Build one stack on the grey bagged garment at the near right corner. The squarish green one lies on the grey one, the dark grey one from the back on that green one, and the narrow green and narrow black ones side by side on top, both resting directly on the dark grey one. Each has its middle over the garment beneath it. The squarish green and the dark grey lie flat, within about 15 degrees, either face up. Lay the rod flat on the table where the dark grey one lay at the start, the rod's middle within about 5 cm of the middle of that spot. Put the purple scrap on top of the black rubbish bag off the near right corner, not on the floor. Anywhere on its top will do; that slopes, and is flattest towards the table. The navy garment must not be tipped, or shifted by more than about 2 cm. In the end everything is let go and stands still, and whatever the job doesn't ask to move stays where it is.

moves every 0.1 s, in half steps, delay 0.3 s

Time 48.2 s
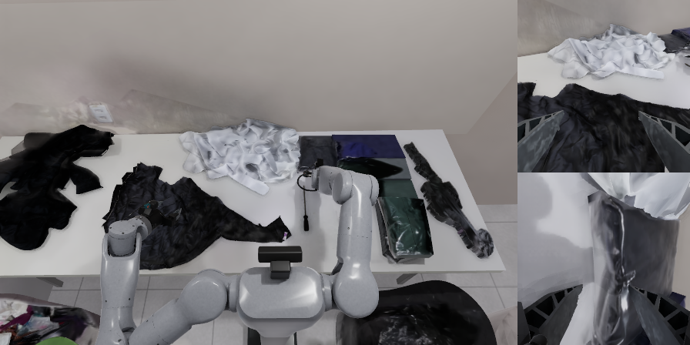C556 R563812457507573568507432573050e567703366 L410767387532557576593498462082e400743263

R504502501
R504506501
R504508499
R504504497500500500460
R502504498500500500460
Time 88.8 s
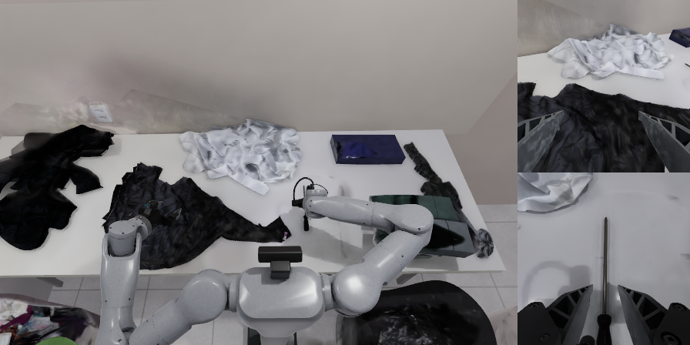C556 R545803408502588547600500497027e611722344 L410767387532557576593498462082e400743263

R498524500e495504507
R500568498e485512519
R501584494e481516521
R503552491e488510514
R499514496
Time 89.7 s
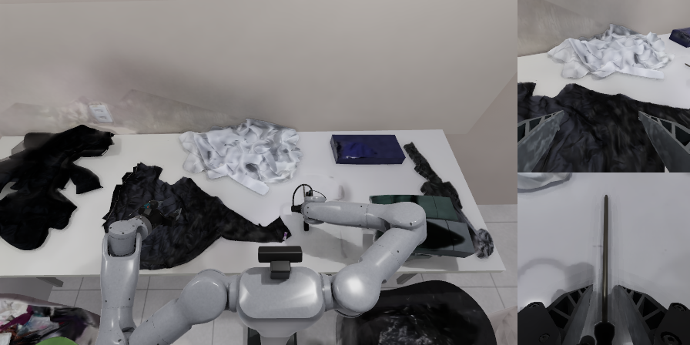C556 R545815408501588547600500496027e609724347 L410767387532557576593498462082e400743263

R500506502
R500508500502500498500
R502506500502500498474
R500504498500498498474
R500502498500500500486
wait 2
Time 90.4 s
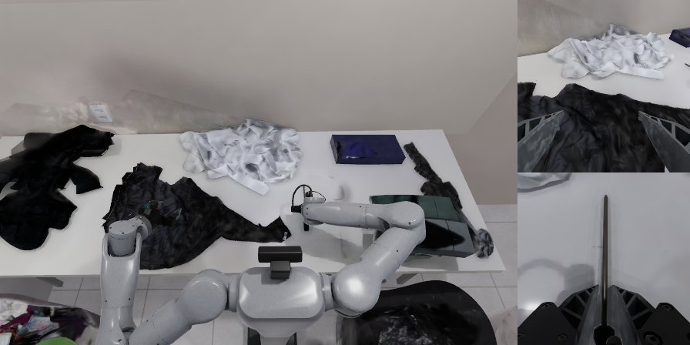C556 R545815408502588548600500496014e608725347 L410767387532557576593498462082e400743263

hold
R500492498
R500482498
R500482502
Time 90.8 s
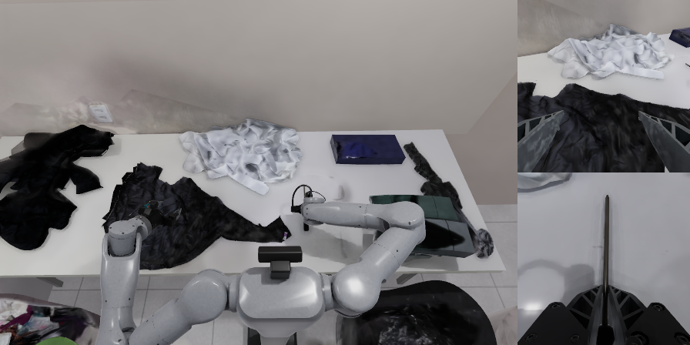C556 R545815408502588548600500496005e608725347 L410767387532557576593498462082e400743263

R501486506
R501494504
R501496504
R501496504
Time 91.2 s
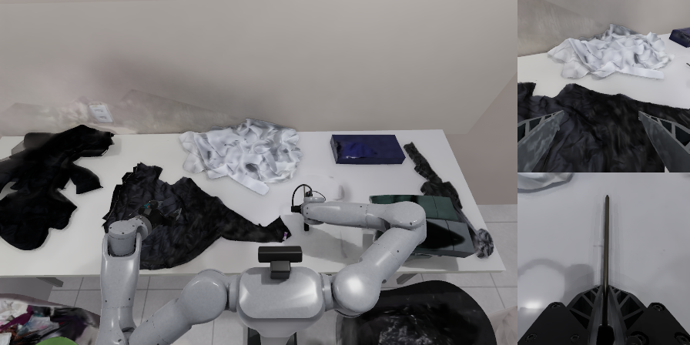C556 R545814407502588547600499497005e609724347 L410767387532557576593498462082e400743263

R501496504
R501496504
R501496504
R500498502
hold
R500470502e505488493
R500410502e517468481
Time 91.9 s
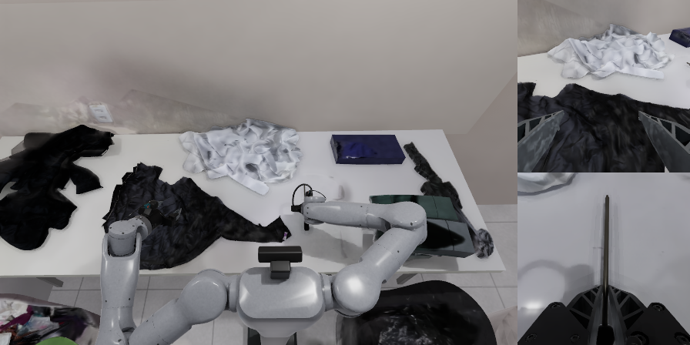C556 R545813408502588548600500496005e609723347 L410767387532557576593498462082e400743263

R496390503500500502496e519464477
R497430507e512478486
R501480504
hold
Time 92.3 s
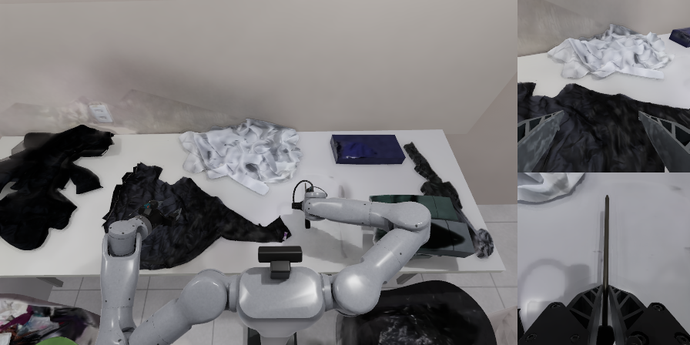C556 R545804407503589546600499496005e610721345 L410767387532557576593498462082e400743263

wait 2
R499502504e498500502
R501504520502498500496e495502505
R501506542504500501496e490504512
R504508564506500501496e485506519
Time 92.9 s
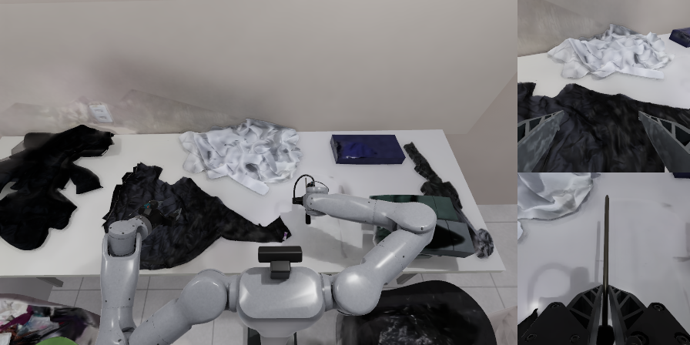C556 R545798408502588547600500496005e611719344 L410767387532557576593498462082e400743263

R505510582508500501496e477508524
R510510598509500503496e474508528
R513512605511500502496e471510531
R520512612510500500496e465514532
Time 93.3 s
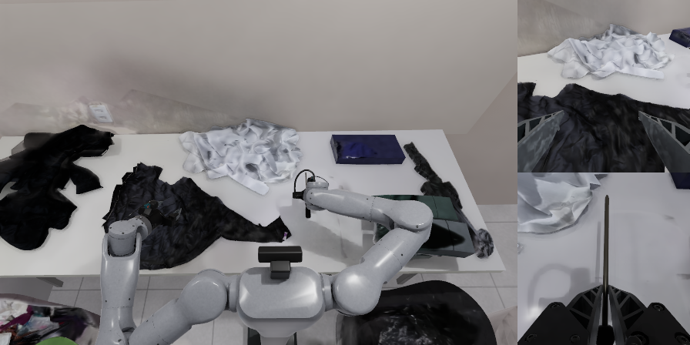C556 R546799415501587549600501496006e610719345 L410767387532557576593498462082e400743263

R524514612510498498496e461518535
R528512611510500498496e459518533
R529512605508500499496e457520533
R530510599508500499496e454522532
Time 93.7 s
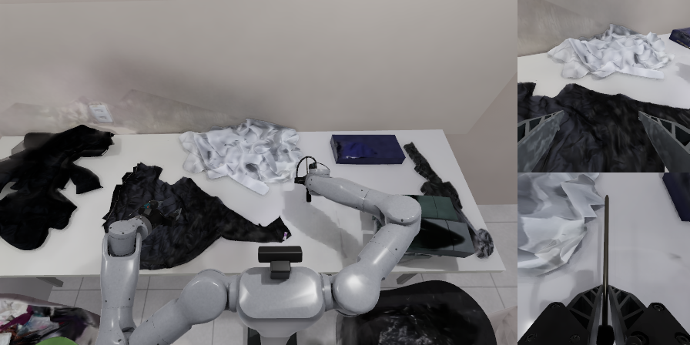C556 R550801439499583556600503497006e604721352 L410767387532557576593498462082e400743263

R533510590506500497496e454522530
R535510578504500497496e453522526
R533508568504500497496e457522523
R531508556e460520518
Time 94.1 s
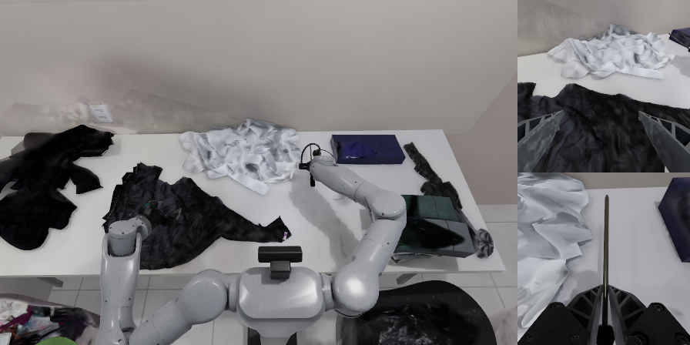C556 R555802458499580561600502498006e597724357 L410767387532557576593498462082e400743263

R527508544e462518516
R524508535502500498496e468516513
R520506525e473514510
R513506516e481512507
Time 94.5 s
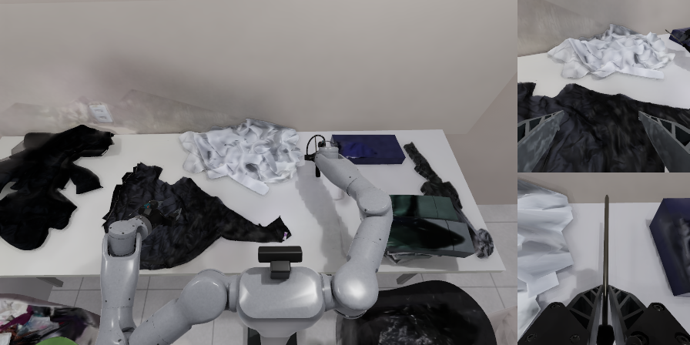C556 R563803472500578562600501498006e588728361 L410767387532557576593498462082e400743263

R508504509e486508504
R499504504e494504503
R496502501
R496502501
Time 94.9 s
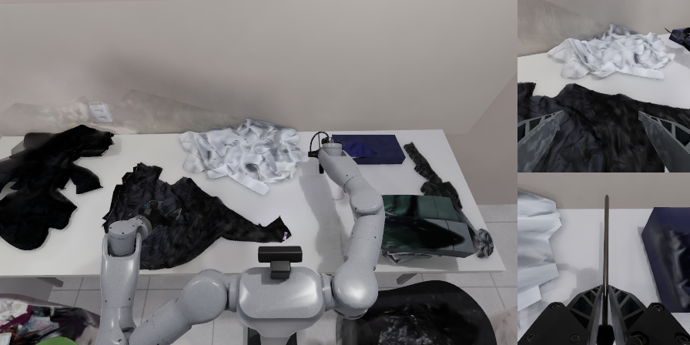C556 R568804477501578563600500498006e583731363 L410767387532557576593498462082e400743263

hold
hold
hold
hold
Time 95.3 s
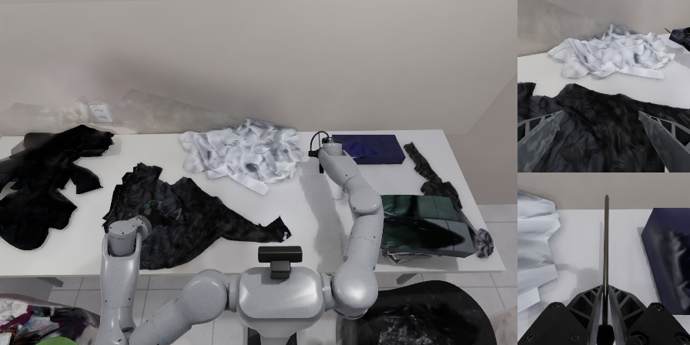C556 R568804478501578563600500498006e583732364 L410767387532557576593498462082e400743263

hold
R496510503e496514499
R493536505502500500496e486542498
R496566499e477566496
R500572490e481560493
R502544488497502505496e489532496
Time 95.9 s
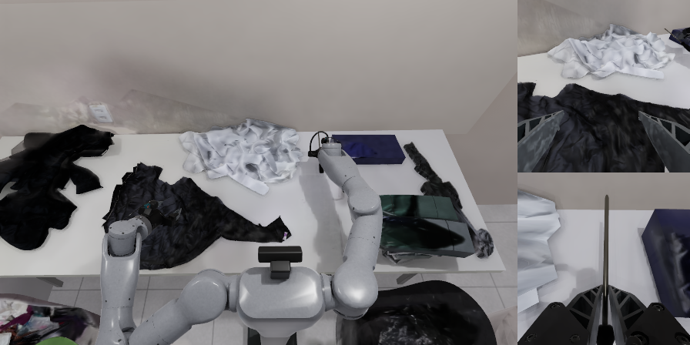C556 R568805478502578563600499498006e582732364 L410767387532557576593498462082e400743263

R499518494
R498504498
hold
hold
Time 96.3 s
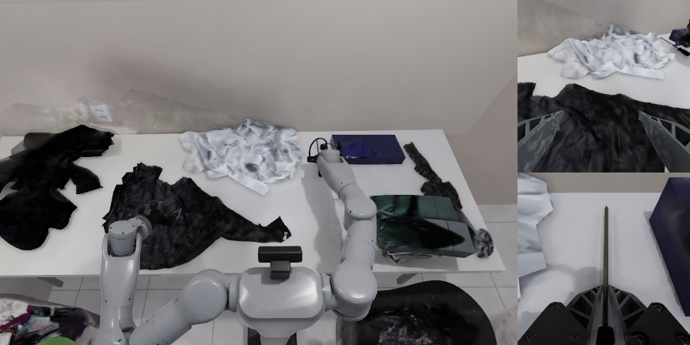C556 R568815478501577564600500498006e579742363 L410767387532557576593498462082e400743263

R500502498498500500524
R500502498498500500524
R500500500500502500518
hold
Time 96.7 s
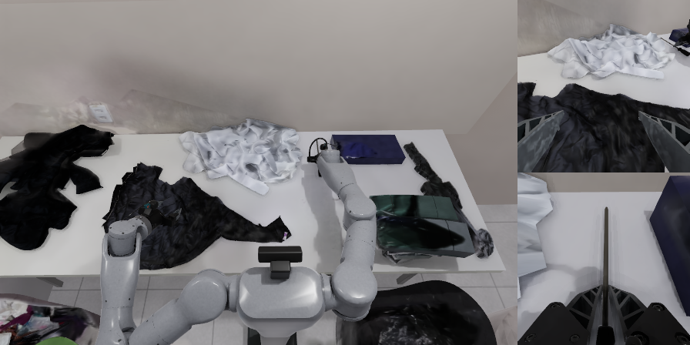C556 R568815478501577563600500498008e579742363 L410767387532557576593498462082e400743263

hold
hold
hold
R502488502
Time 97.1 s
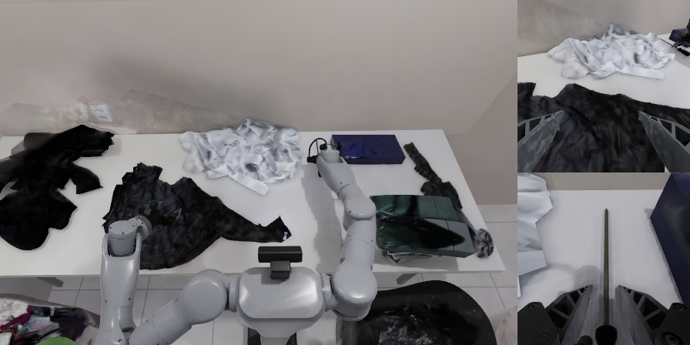C556 R568815478501578563600500498028e579742363 L410767387532557576593498462082e400743263

R500476502
R502466502
R502472502
R504474501
R502474502
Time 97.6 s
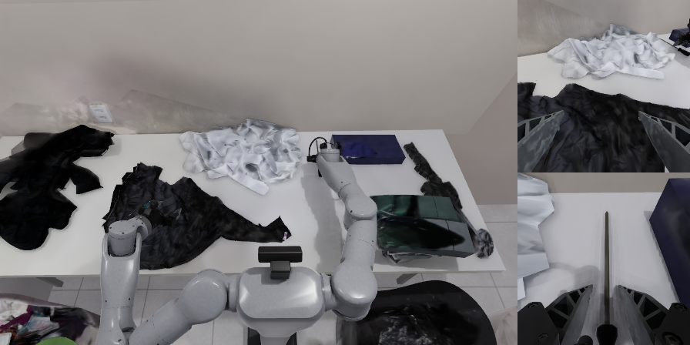C556 R567814478501578563600500498028e579741363 L410767387532557576593498462082e400743263

R502482502
R502492502
hold
hold
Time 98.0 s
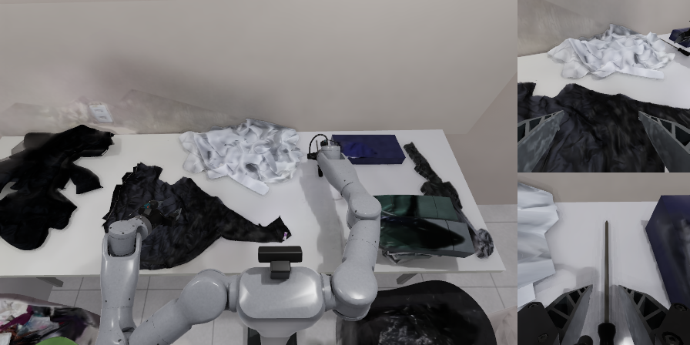C556 R567809478501578563600500498028e582739363 L410767387532557576593498462082e400743263

R496496501e502498500
R480488503504498501500e502496500
R457474507509496505500e504492499
R436464506511496506500e504488501
R419458503511496508500e504484501
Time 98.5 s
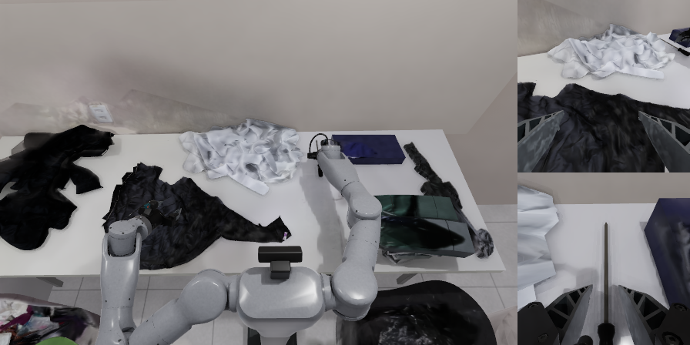C556 R568808478502578563600500497028e582739363 L410767387532557576593498462082e400743263

R404454495512496510500e504480501
R394452482512498512500e508478501
R387454465510498515500e510474500
R386460447504500515500e512472500
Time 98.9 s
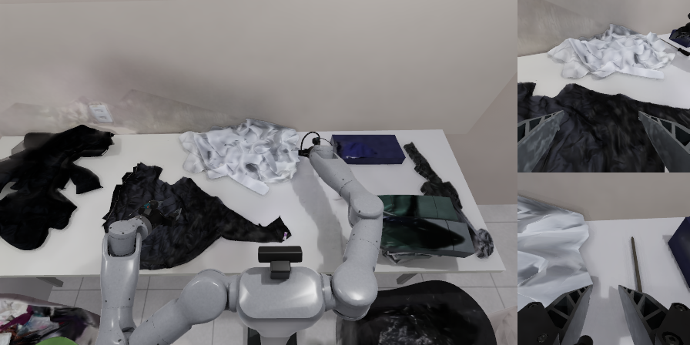C556 R555802479496573568600506499028e583737363 L410767387532557576593498462082e400743263

R393468428499502516500e512472498
R398480407494504515500e512472498
R413494386488504512500e514470496
R426506368481506509500e514470496
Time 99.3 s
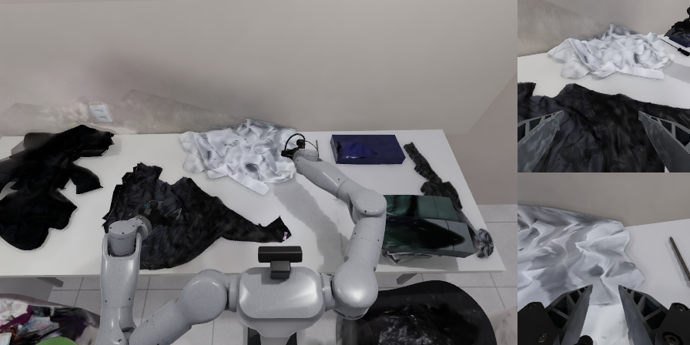C556 R531792471488568573598519498028e585732363 L410767387532557576593498462082e400743263

R444516355477508506500e512470496
R460526340472506500500e512470496
R481530331469506497500e511472494
R499530328468508493500e511474494
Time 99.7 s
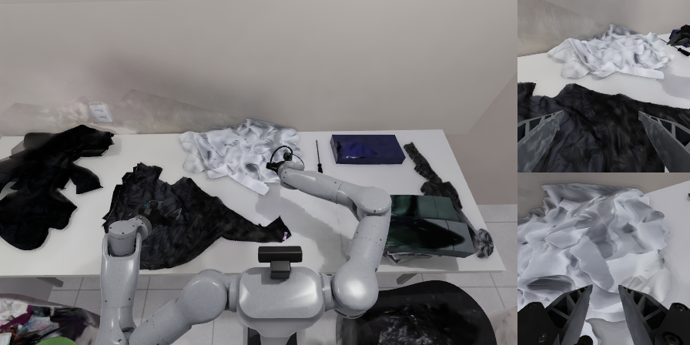C556 R514792447486574566596527490028e587726362 L410767387532557576593498462082e400743263

R515530329470508487500e509476494
R526528336469506485500e507478495
R535522349471504484500e509480494
R540514370475504484500e507482495
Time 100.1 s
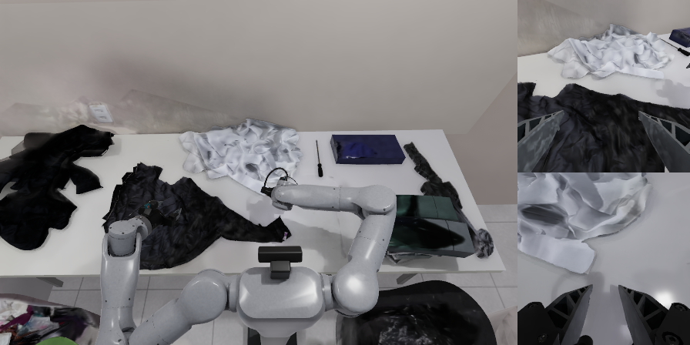C556 R511798417491586550595523479028e589721361 L410767387532557576593498462082e400743263

R538510393480504487500e505486495
R532506422486502490500e506490497
R523502454493502493500e504494497
R509500482e500498500
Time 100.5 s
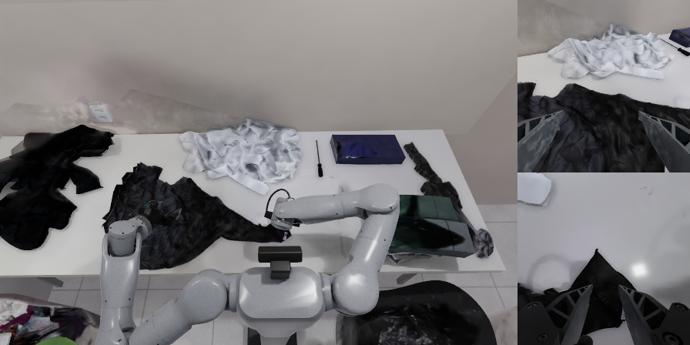C556 R518802384504595530595506471028e590718360 L410767387532557576593498462082e400743263

R503500495
hold
hold
hold
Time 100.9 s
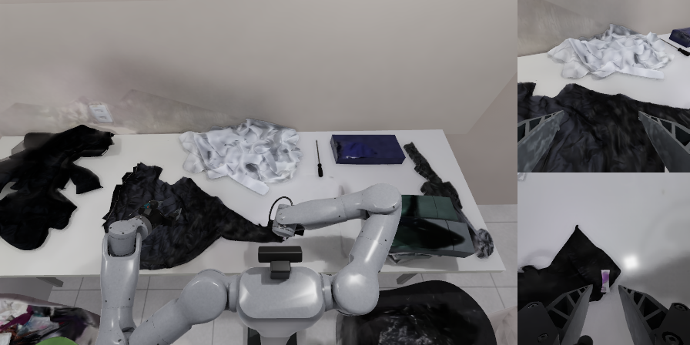C556 R521803376507597525595501469028e591717360 L410767387532557576593498462082e400743263

R502524500e496516503
R500564498e491544508
R501580494e487552508
R502550488e493532505
R501516494
hold
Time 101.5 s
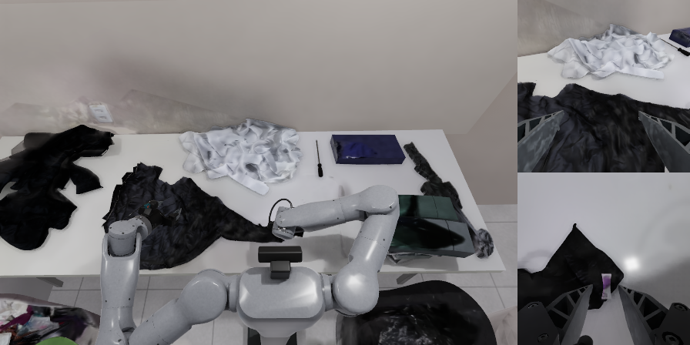C556 R521807377507596527595501469028e590720360 L410767387532557576593498462082e400743263

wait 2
R500502500
R500504500
R500506502
R500506500498502498500
R500506500
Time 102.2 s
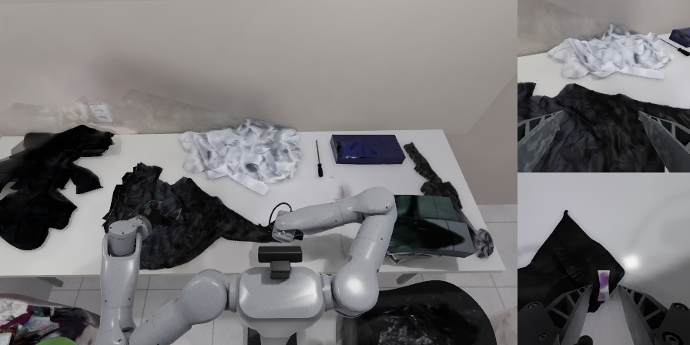C556 R521814375508596525595500469028e590724361 L410767387532557576593498462082e400743263

R500504500
R500502498500500500472
R500502498500500500472
R500502498500500500485
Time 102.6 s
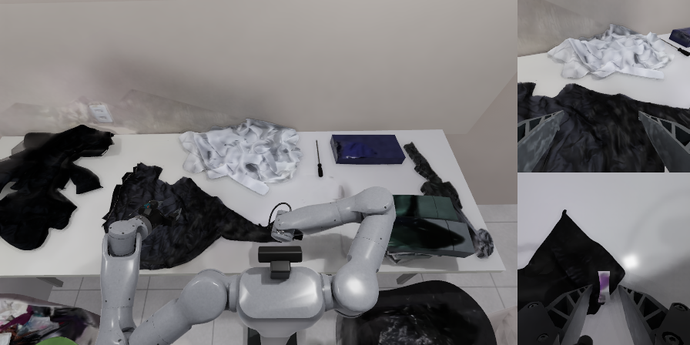C556 R521815375509597524595500468028e589724361 L410767387532557576593498462082e400743263

R500502498500500500491
R502502498500500500491
R502502498500500500491
R500488500
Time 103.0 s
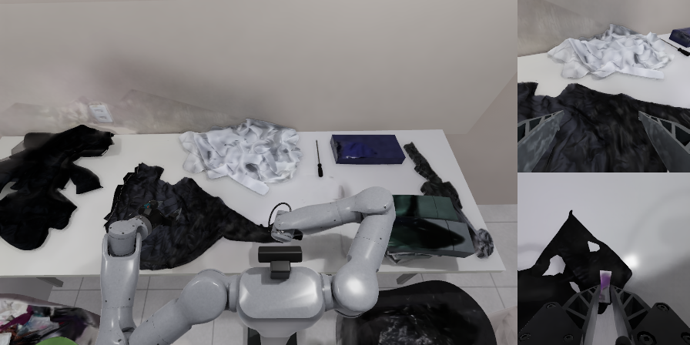C556 R521815375508597525595500468010e589724361 L410767387532557576593498462082e400743263

R500476500
R500474502
R499484504
R499492504
R499494504
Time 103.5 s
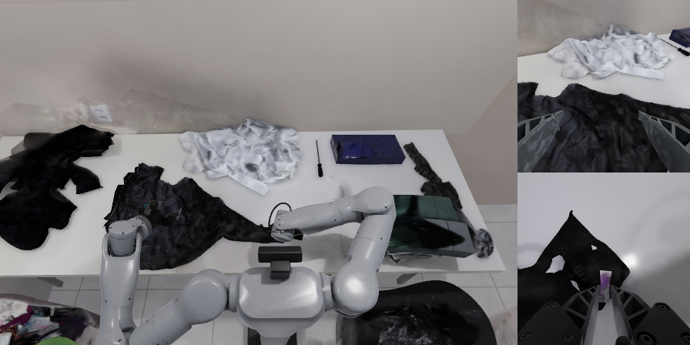C556 R521813375509597524595499468010e589723361 L410767387532557576593498462082e400743263

R499494504
R499496504
R501496504
hold
R501498504502498500491e500494500
R500496512504490497491e496484501
R504492524509482494491e492466501
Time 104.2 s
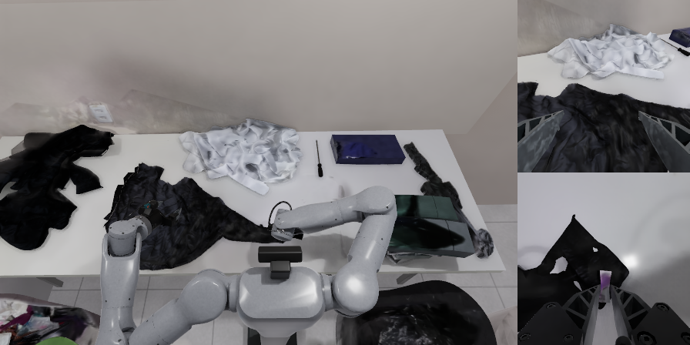C556 R521812375509597524595500468010e589722361 L410767387532557576593498462082e400743263

R510486537513474492491e490448500
R517482546517468489491e487432496
R527476552518464485491e487418492
R539472555515460481491e483406484
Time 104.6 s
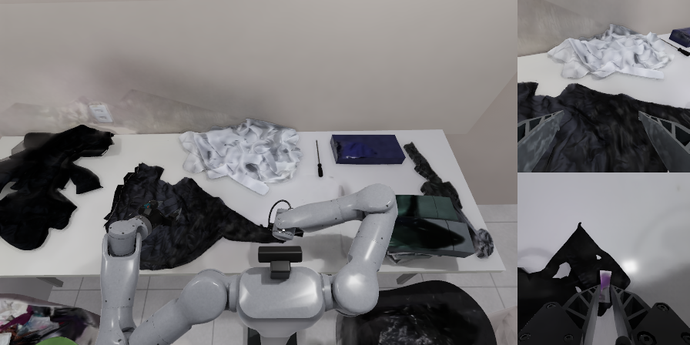C556 R522810378508595529597499477010e589718361 L410767387532557576593498462082e400743263

R552466559513462478491e482396475
R572458557512466474491e480392463
R587450553510468472491e480390451
R605442546503474469491e480390438
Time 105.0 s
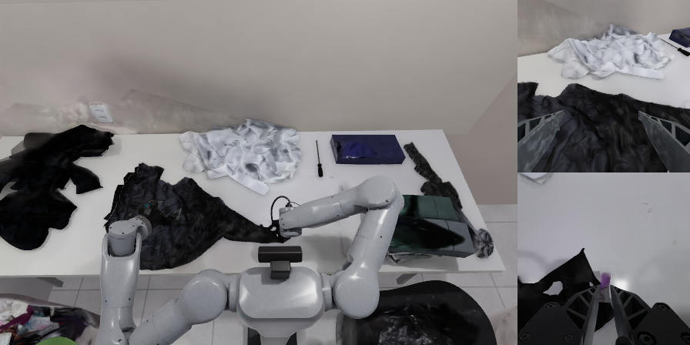C556 R527807388508592539599490503010e586702359 L410767387532557576593498462082e400743263

R619434538501482469491e478396428
R628424530500492472491e479402418
R636418515496500472491e480412412
R632414503496504476491e482424410
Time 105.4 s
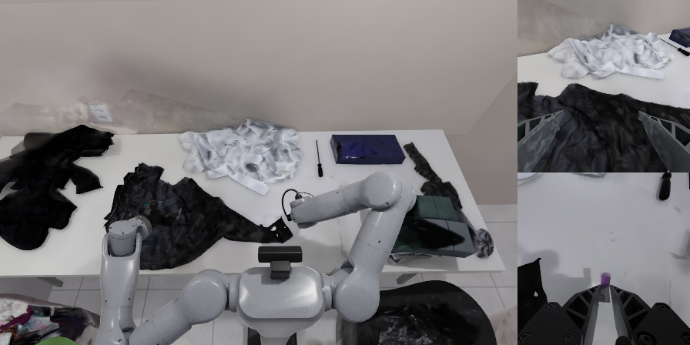C556 R542800395514589544594474522010e583684351 L410767387532557576593498462082e400743263

R624416490497510482491e484436409
R612420480496514486491e484448413
R595428475496516490491e485460421
R575440474499514494491e488470435
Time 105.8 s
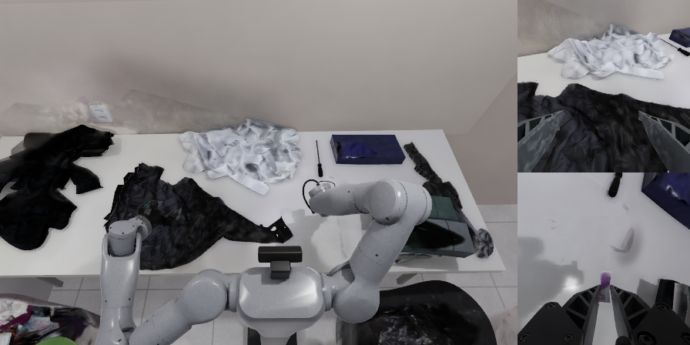C556 R567786397528587540587459527010e579667335 L410767387532557576593498462082e400743263

R553456477499510496491e492480451
R532474485500508498491e495490470
R515488496e496496488
R506498497
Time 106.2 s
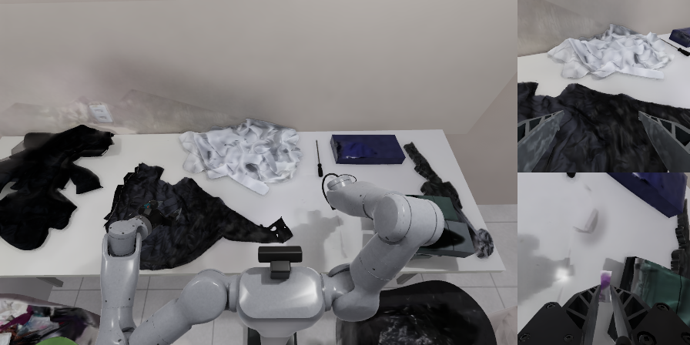C556 R585772392538586534587454520010e577659320 L410767387532557576593498462082e400743263

hold
hold
hold
R506498499e500500498
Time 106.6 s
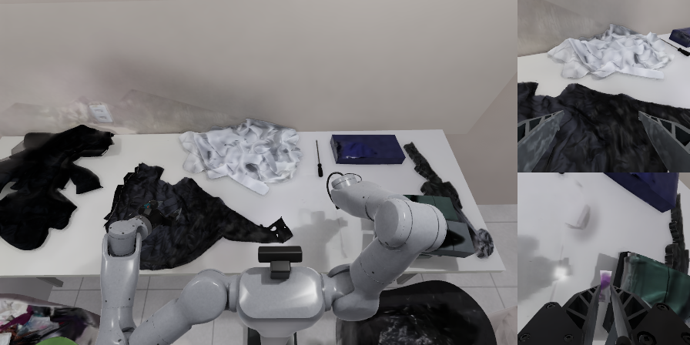C556 R589769390539586532587454517010e576657316 L410767387532557576593498462082e400743263

R518496501501504504491e503500493
R536492500501508508491e508498487
R557486499502514512491e513498480
R572480495503520516491e516500475
R588476490505522517491e519500469
R600474480505524519491e523500464
